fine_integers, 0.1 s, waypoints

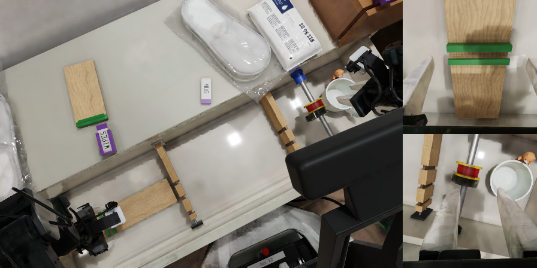R 328 -292 45, 37 14 -92, 32 -95 -1, 39. L 283 399 -143, 1 -17 -99, -100 -5 0, 98. Camera 251 119 762, 17 -7 -98, -40 -92 0
32832,-29188,4465,-29663,-4771,-6016,3915,28277,39939,-14349,21891,-20795,1885,9775

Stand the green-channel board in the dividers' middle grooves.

33737,-29287,4970,-29698,-4784,-6570,4006,28356,40122,-16149,21684,-20746,1826,9832
